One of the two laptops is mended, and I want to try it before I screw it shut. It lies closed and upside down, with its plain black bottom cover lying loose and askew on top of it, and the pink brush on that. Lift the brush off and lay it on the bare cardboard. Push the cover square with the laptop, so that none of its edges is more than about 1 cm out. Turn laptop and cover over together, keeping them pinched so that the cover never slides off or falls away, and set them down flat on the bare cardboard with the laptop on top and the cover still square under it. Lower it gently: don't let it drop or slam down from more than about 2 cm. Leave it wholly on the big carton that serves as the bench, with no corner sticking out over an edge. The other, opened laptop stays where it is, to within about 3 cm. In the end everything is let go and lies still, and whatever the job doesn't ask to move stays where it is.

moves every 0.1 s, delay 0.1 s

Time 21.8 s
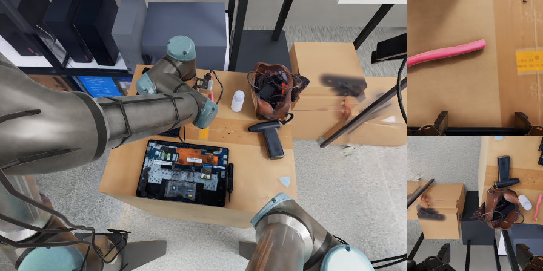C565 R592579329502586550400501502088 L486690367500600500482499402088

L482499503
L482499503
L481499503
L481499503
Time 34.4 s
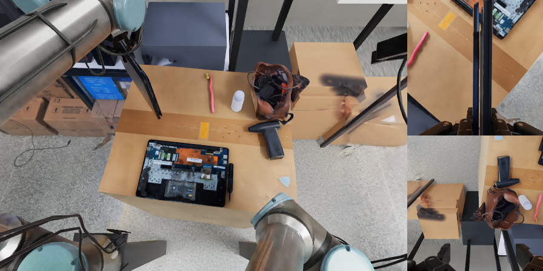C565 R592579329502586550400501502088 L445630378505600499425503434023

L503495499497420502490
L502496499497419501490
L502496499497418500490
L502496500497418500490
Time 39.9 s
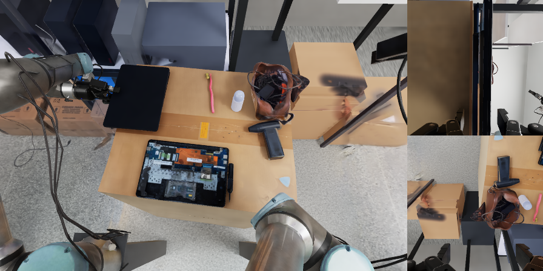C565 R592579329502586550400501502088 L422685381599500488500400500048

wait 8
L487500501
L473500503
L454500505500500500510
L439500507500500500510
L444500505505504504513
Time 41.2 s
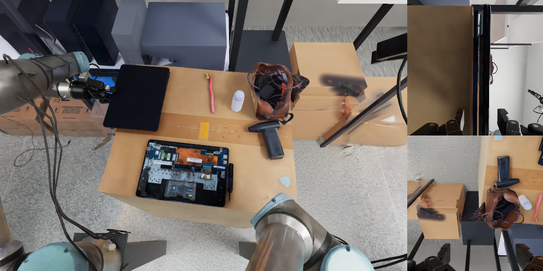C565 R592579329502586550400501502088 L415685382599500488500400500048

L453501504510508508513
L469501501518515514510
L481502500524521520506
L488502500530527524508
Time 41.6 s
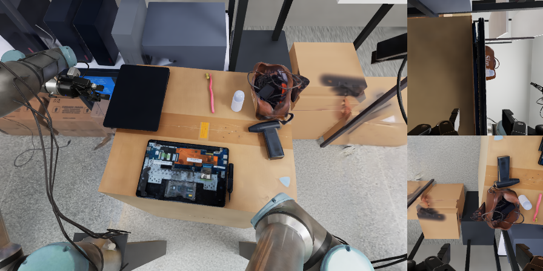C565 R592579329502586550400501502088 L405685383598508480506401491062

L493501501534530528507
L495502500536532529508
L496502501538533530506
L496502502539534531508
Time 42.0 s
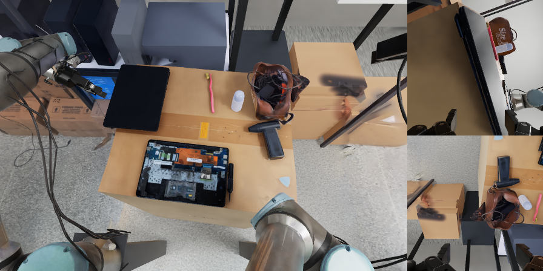C565 R592579329502586550400501502088 L403686382585537463521411460069

L496502502539534531506
L496501503539534531507
L495501503539534531507
L495500504539534531508
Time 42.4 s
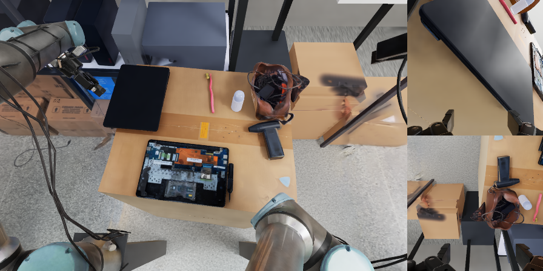C565 R592579329502586550400501502088 L403687382560569459525435428075

L495499504539534531507
L496499504538534530508
L496498504537533530506
L497498504534531527506
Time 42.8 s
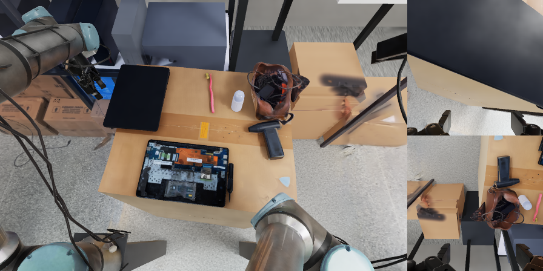C565 R592579329502586550400501502088 L402688383529592472513468406082

L497497503531528525505
L498497503526523520500
L498497502521518516500
L499497502514512511500
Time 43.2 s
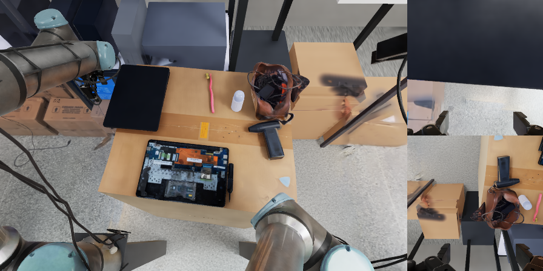C565 R592579329502586550400501502088 L401687384506600492495492400087

L499497501509508507500
L499498501505504504500
L499498500503502502500
hold
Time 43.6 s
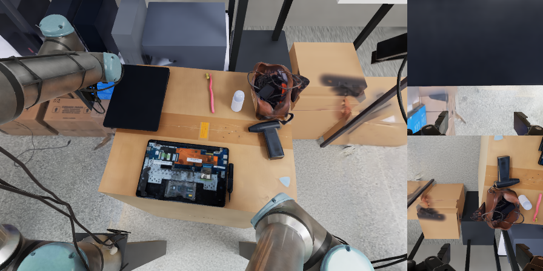C565 R592579329502586550400501502088 L401687384500600499489499401087

hold
hold
hold
hold
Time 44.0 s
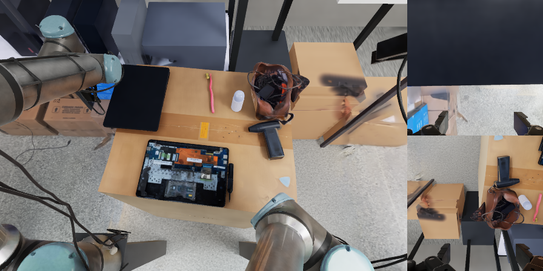C565 R592579329502586550400501502088 L401687384500600500488500401087

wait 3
L508506499
L516511497500499500500
L521512496
L524513495
L521510496
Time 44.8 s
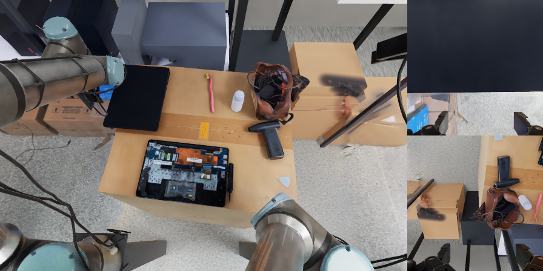C565 R592579329502586550400501502088 L404688383500600501489500401087

L517507497
L514505498
L511503498
L510503498
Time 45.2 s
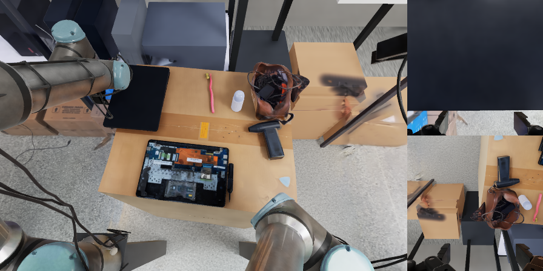C565 R592579329502586550400501502088 L408690383500600501489500401087

L509502498
L509501499
L510501498
L509501499
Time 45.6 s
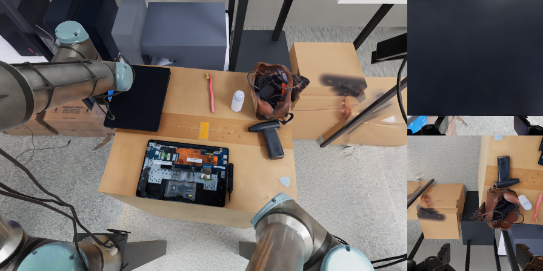C565 R592579329502586550400501502088 L410690382499600500489500401087

L509501499
L510501499
L511501499
L512500498
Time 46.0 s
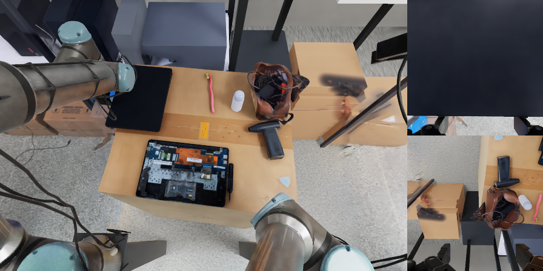C565 R592579329502586550400501502088 L412690382499600500489500401087

L513500498
L510500499
L507500499
L505500499
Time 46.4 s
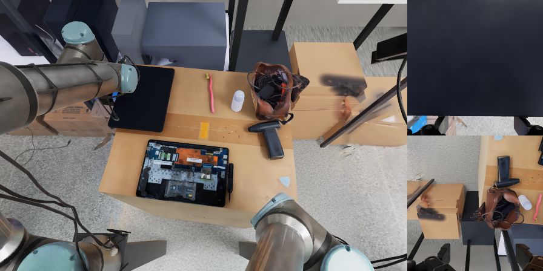C565 R592579329502586550400501502088 L415690382499600500489500401087

L503500499
L502501500
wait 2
L503501500
L505501499
L507501499
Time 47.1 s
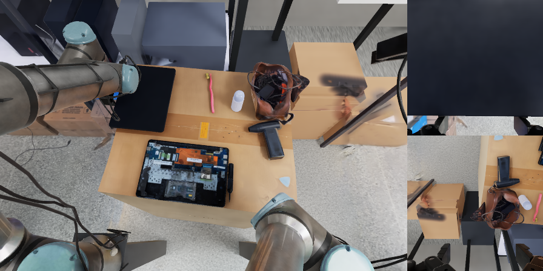C565 R592579329502586550400501502088 L415690382500600500489500401087

L508501499
L509501499
L510500499
L511500498
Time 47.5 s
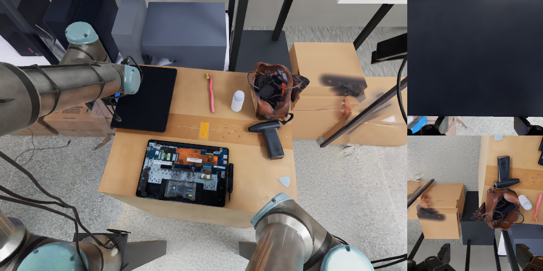C565 R592579329502586550400501502088 L418690382500600500489500401087

L512500498
L513500498
L513500499
L513500499
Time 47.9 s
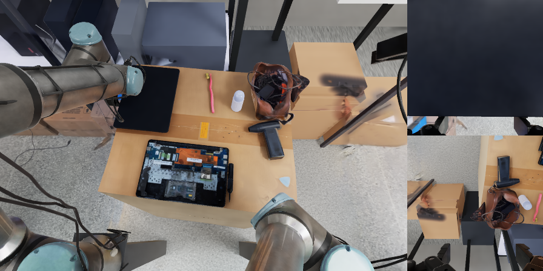C565 R592579329502586550400501502088 L420690381499600500489500401087

L513500499
L513500499
L513500499
L513499499
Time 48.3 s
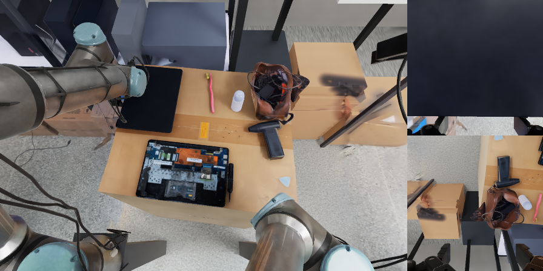C565 R592579329502586550400501502088 L423690381499600500489500401087

L513499498
L513499498
L512500498
L512500498
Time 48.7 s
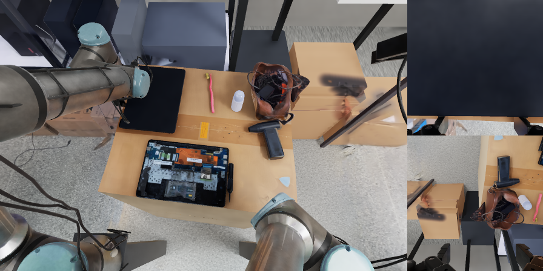C565 R592579329502586550400501502088 L426690381499600500489500401087

L513500499
L510500499
L507500500
L501496500
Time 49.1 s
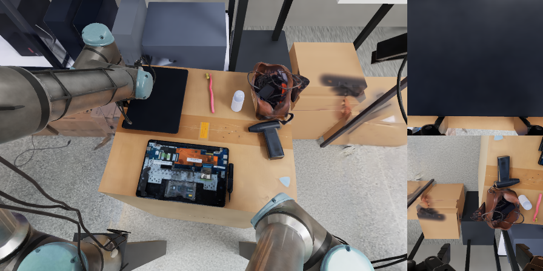C565 R592579329502586550400501502088 L429690380499600500489500401087

L495492500
L492477501
L490463501
L491444502
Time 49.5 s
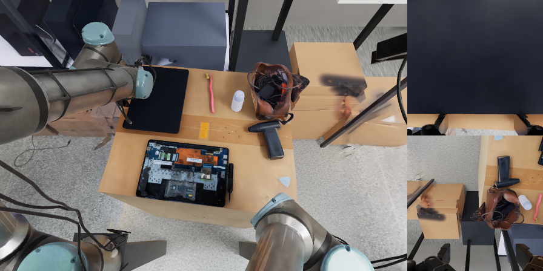C565 R592579329502586550400501502088 L428687380500600500489500401087

L493430501
L495428501
L496431500
L497450500
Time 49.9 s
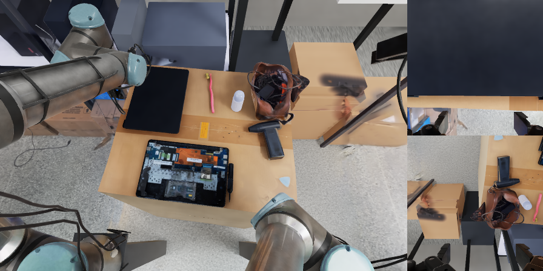C565 R592579329502586550400501502088 L427672380500600500489500401087

L498467500
L498481500
L498490501
L498495501
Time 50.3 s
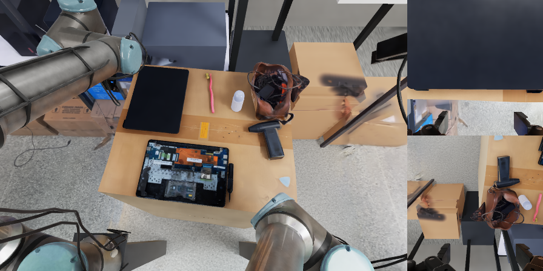C565 R592579329502586550400501502088 L427664380500600500489500401087

L499497501
hold
hold
hold
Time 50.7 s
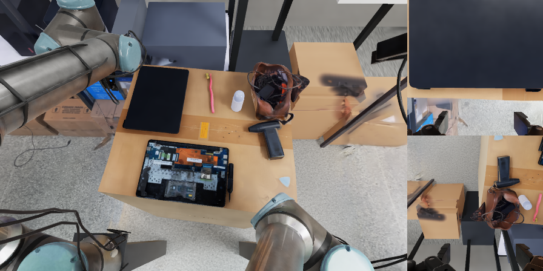C565 R592579329502586550400501502088 L426663380500600500489500401087

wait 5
L500502499
L500502499
hold
hold
hold
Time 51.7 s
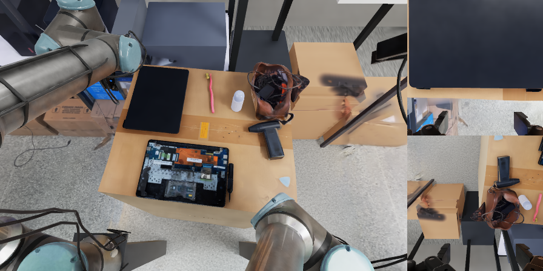C565 R592579329502586550400501502088 L426663380500600500489500401087

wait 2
L513501499
L526504498
L549507495
L568511493
L584514492
L594516490
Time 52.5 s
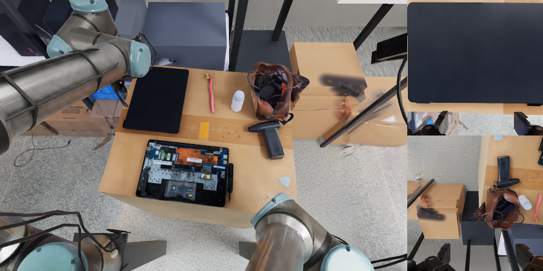C565 R592579329502586550400501502088 L439665379500600500489500401087

L601517490500501500500
L604517489
L604517489
L603515490
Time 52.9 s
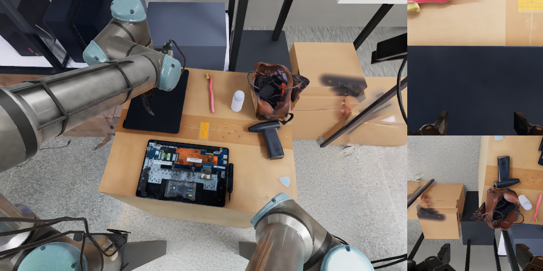C565 R592579329502586550400501502088 L463670377499600500489500401087

L591513491
L579512492
L555508495
L535505497
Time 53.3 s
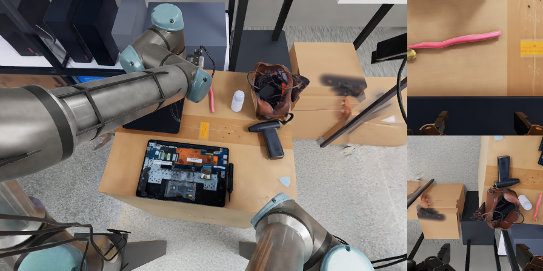C565 R592579329502586550400501502088 L484673374499600500488500401087

L519502499
L510501500
L505500500
L503499500
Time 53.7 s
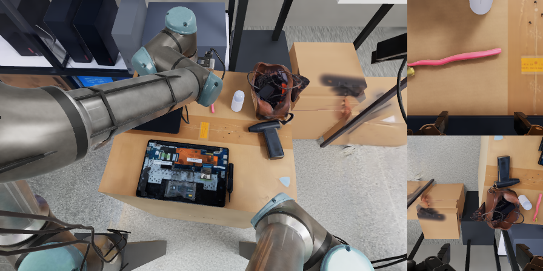C565 R592579329502586550400501502088 L488674374499600500488500401087

L501499501
hold
hold
L498500500
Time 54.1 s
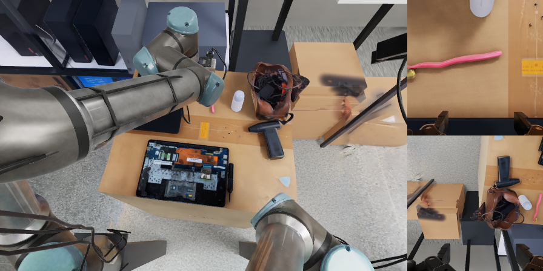C565 R592579329502586550400501502088 L489673374500600500488500401087

L498500500
L498500500
L498500500
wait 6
L501511500
L501523500
L501535500
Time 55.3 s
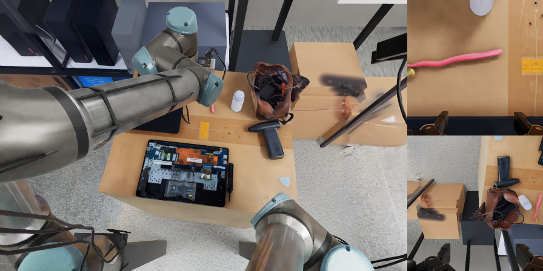C565 R592579329502586550400501502088 L488674374500600500488500401087

L500545500
L500543500
L500539500
L497529500
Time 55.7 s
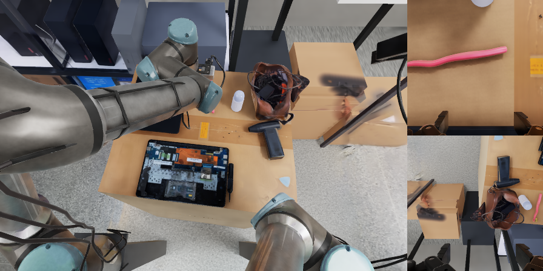C565 R592579329502586550400501502088 L488684374500600500488500401087

L494521500
L492513501
L491508501
L492505501
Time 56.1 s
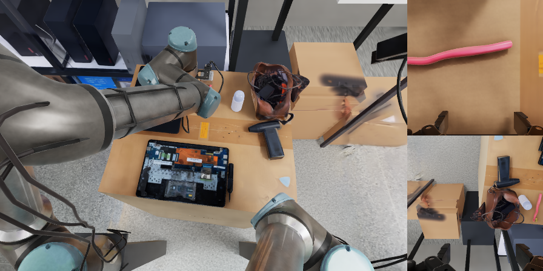C565 R592579329502586550400501502088 L487688374500600500488500401087

L492504501
L492503501
L492502501
L492502501
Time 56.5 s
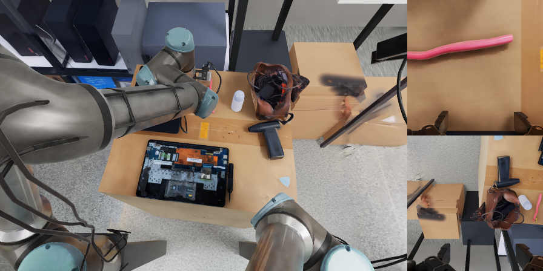C565 R592579329502586550400501502088 L485689374500600500488500401087

L492501501
L494501501
L495500501
L497500501
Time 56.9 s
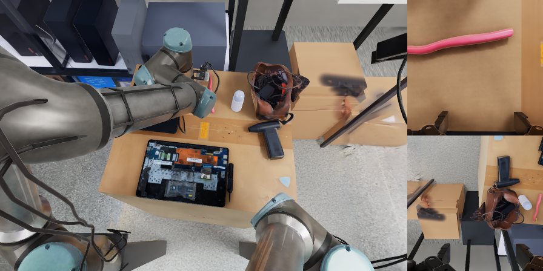C565 R592579329502586550400501502088 L484689374500600500488500401087

L498500501
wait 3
L503492500
L507483499
L507463499
L507444500
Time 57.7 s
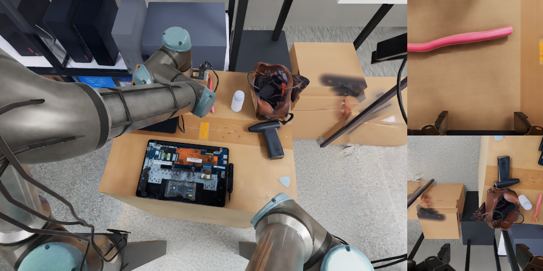C565 R592579329502586550400501502088 L484687374499600500488500401087

L493432502
L478425503
L455430506
L435437508
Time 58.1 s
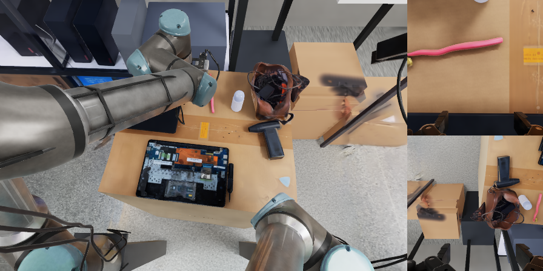C565 R592579329502586550400501502088 L481671375499600500488500401087

L421444509
L413448510
L409451511
L407452511
